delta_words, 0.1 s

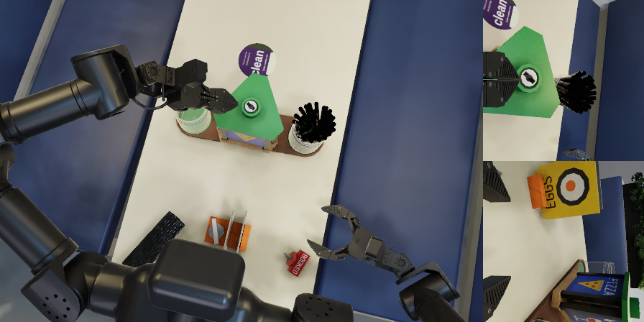R 196 1188 27, -83 40 39, 44 4 90, 94. L -33 996 320, 70 71 3, -1 5 -100, 0. Camera 1259, -1 98 17, 100 1 0

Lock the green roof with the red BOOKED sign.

R right 2 down 10 near 38 tipaway 1 close 1 L left 7 down 1 near 7 ccw 5 tipright 2
